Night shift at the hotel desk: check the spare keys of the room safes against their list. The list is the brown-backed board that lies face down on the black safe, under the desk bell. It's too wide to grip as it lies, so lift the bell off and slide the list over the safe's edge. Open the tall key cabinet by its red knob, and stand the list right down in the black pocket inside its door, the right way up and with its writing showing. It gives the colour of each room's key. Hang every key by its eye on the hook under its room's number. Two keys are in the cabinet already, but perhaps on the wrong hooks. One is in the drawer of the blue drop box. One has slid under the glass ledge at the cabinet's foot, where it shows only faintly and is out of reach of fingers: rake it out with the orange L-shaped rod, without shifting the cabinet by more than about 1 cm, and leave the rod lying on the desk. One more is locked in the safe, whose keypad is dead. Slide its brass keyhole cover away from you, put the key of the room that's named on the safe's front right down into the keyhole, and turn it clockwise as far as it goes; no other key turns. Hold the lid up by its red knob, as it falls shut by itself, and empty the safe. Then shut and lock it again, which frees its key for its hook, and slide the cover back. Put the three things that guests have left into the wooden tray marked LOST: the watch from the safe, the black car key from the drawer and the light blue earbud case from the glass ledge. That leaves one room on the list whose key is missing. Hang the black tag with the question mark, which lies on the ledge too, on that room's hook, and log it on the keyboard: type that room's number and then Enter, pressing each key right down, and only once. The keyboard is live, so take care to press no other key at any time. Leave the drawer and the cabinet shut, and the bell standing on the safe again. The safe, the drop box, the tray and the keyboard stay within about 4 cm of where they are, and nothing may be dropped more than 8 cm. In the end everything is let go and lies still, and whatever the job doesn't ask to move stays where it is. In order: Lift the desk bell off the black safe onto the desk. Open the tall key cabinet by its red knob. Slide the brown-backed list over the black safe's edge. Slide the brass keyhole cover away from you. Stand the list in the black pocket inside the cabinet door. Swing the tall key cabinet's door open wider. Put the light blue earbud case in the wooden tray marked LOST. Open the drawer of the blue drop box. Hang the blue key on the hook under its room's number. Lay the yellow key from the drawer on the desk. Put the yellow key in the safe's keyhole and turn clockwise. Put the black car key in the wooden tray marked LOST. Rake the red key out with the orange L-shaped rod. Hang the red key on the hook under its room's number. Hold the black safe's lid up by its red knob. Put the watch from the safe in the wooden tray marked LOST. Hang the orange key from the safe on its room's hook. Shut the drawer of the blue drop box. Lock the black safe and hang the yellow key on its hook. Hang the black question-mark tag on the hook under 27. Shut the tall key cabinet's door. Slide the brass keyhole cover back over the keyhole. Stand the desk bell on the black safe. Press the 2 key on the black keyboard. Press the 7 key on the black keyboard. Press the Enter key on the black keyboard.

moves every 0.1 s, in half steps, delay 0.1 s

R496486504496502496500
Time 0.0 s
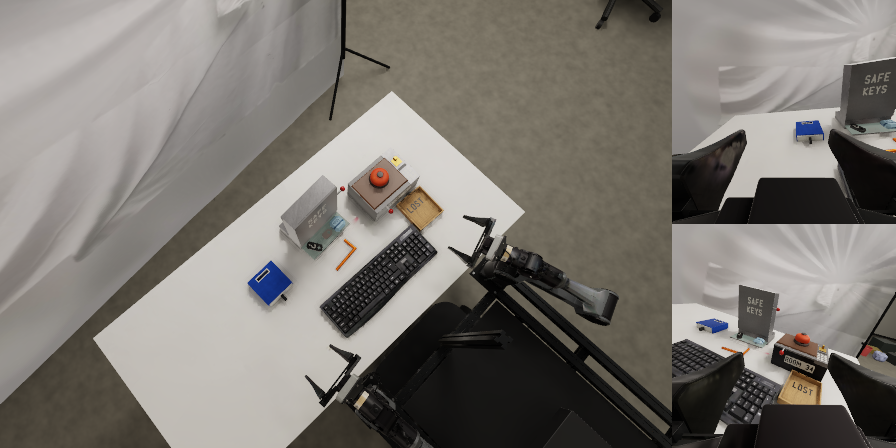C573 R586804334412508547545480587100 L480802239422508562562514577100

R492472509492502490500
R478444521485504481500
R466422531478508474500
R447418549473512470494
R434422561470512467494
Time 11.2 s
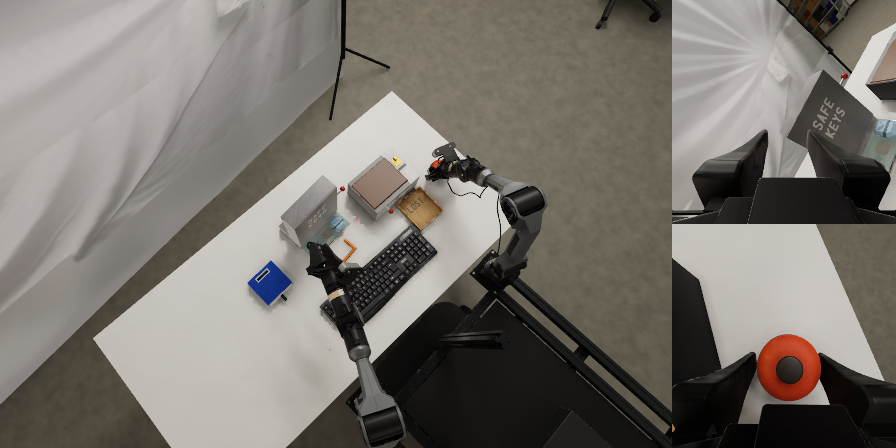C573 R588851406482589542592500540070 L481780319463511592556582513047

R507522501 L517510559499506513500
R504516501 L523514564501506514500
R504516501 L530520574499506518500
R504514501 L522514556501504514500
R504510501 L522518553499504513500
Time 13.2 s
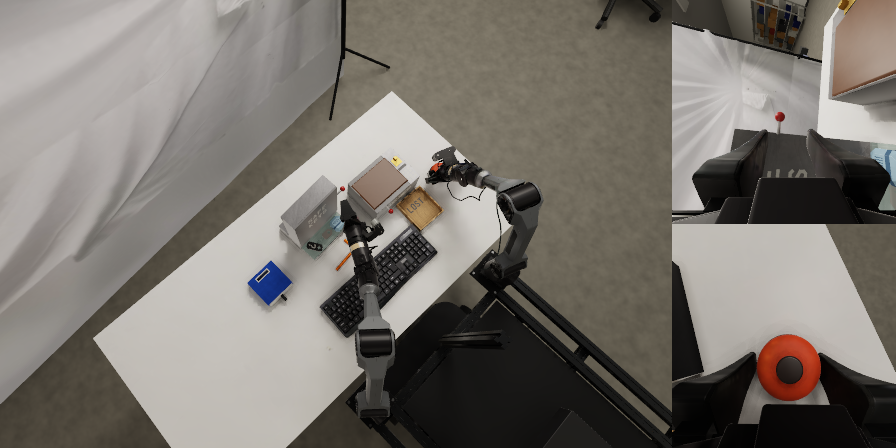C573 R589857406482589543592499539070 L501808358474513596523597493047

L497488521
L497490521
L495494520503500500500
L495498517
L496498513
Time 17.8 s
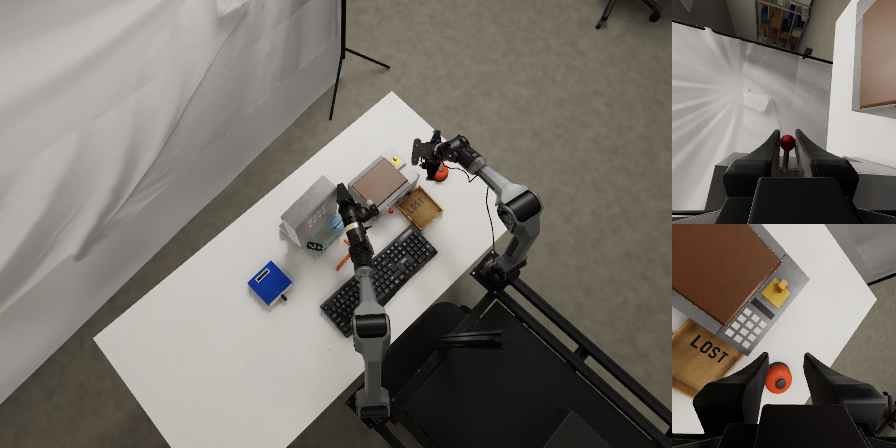C573 R568825405478593529511473596039 L497807373474511596523597495017

R458496489499454483493
R460500491501452482493
R460502491501452482493
R461504492501452482493
R464504492502454483493
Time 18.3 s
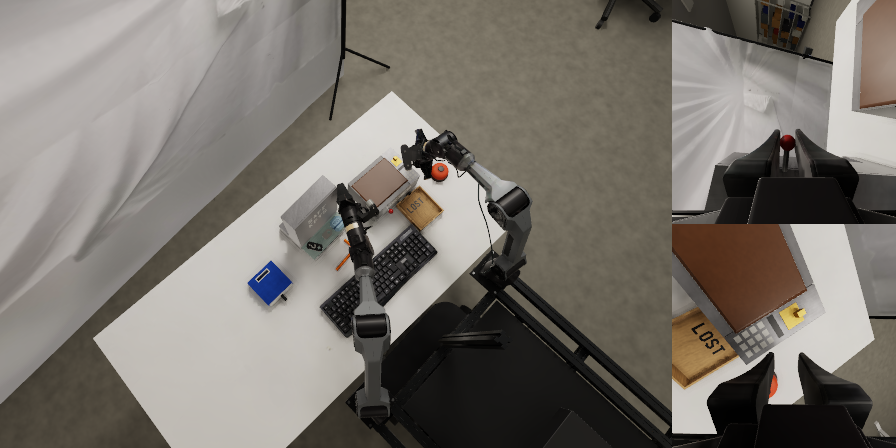C573 R560825404480595524478472593026 L497807373474511596523597496017

R467502492501458484493
R474502493501466487493
R480502492499472489493
R481502494499474489493
R481502494499474489494
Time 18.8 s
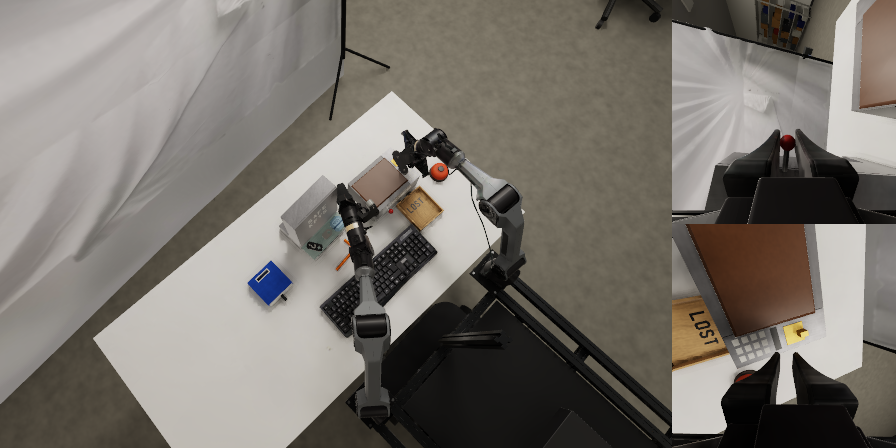C573 R554825404482596521454473584012 L497807373474511596523597496017

R483502492498478490495
R485502492500482492495
R485502492500482492500
R490502493498486493500
R494502492498492496500
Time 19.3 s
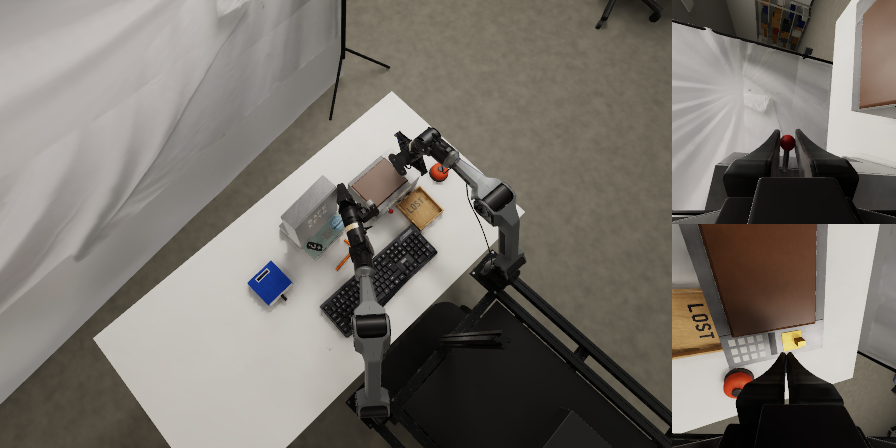C573 R551825405484597520442474577000 L497807373474511596523597496017

R497500492497496497500
R498502493
R498502493
R497500492
R497500494
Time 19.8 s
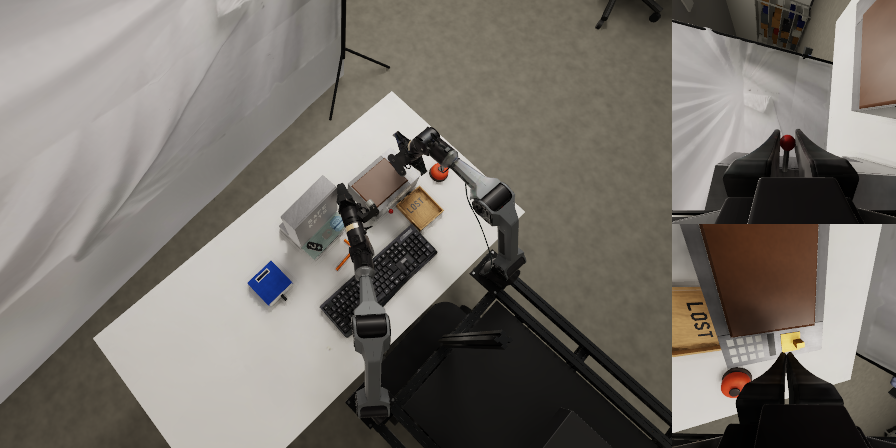C573 R551825404484597519441475576000 L497807373474511596523597496017

R498500496
hold
hold
hold
R497520497 L514500488500504500500
R495538493 L526500475500508500500
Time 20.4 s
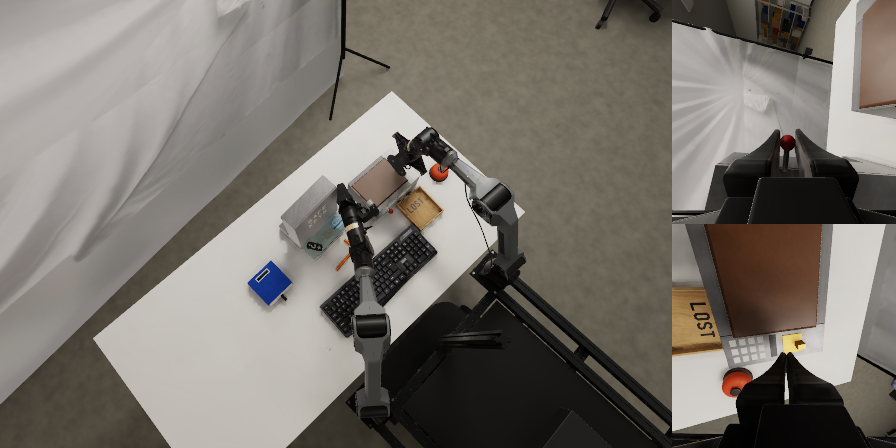C573 R551825404485597519440476576000 L498807372474511596523597495017

R497548492 L539502454499512499500
R496550496500498500500 L547502440499514499500
R496540499 L541502446500512500500
R497530500 L537502442500512500500
R497524500 L535500435500512500500
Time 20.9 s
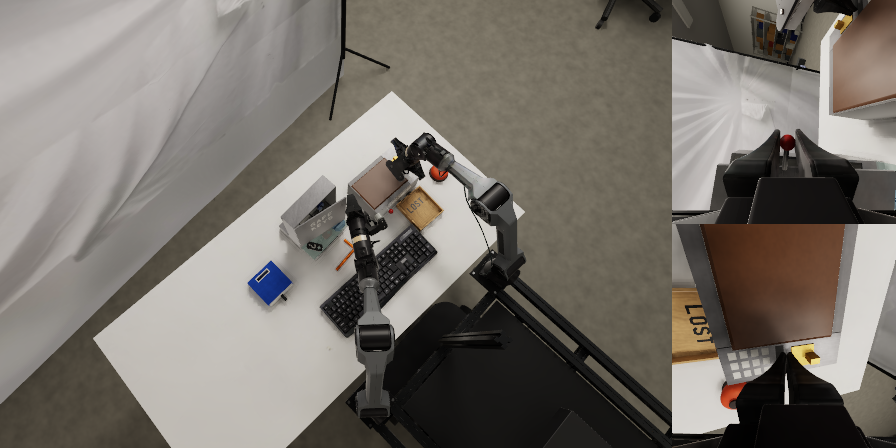C573 R550833402485597517439477576000 L506807363482513598522597491017

R500520500 L531500439500510497500
R500518500 L527500435500510497500
R500518500 L525500428500510497500
R501518499 L520500434500510497500
R501518499 L514500431500508497500
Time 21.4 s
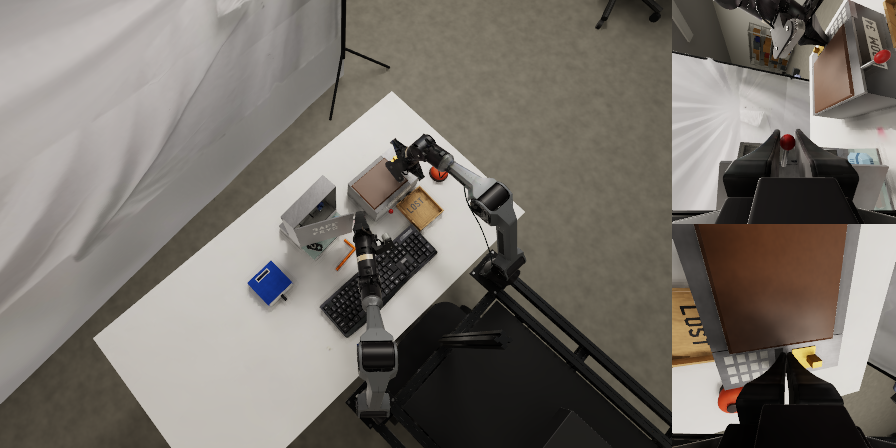C573 R550834403485597518439476575000 L512807348490515598522597487017

R501518499 L511498426500508497500
R501520499 L508498432500506497500
R501518499 L501498431
R501518499 L497498427500502500500
R503518497 L495498431
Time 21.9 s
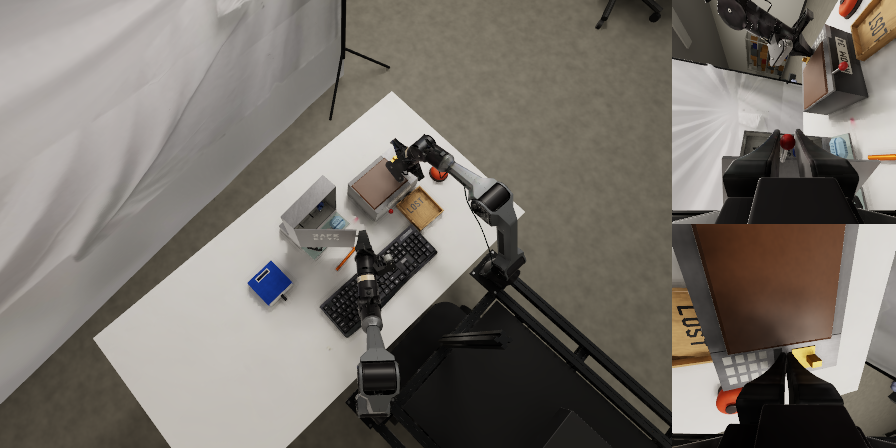C573 R550834403484597519439475575000 L514807331495518598522596484017

R498518493 L488498430501498499500
R494518489 L482498427501496499500
R492518488 L481496434
R489518482 L476496435501492499500
R486518479 L470496432503490497500
